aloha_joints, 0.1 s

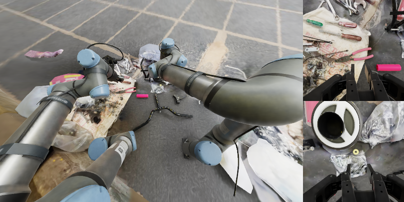R joints -56 -111 -96 -64 92 47, 564 -74 115, -4 2 -100, -24 -97 -1, 36. L joints -76 -73 -126 -51 86 12, 453 263 220, 34 1 -94, 1 -100 0, 24. Camera 67 -8 747, 40 3 -92, 3 -100 -2
[-1.324, -1.279, -2.203, -0.886, 1.495, 0.212, 0.28, -0.984, -1.940, -1.672, -1.121, 1.609, 0.817, 0.41]

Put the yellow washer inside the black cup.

[-1.324, -1.279, -2.203, -0.886, 1.495, 0.212, 0.27, -0.890, -1.890, -1.897, -0.822, 1.450, 0.870, 0.36]
